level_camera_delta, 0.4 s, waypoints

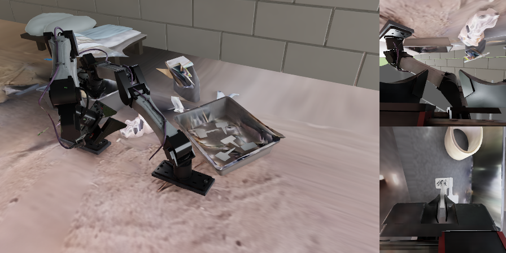R -455 709 1299, -45 74 51, 50 -26 82, 11. L -261 593 934, 60 68 42, -52 -6 85, 87. Camera 790, 0 56 83, 100 1 0

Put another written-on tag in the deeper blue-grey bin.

R504504503501501499489
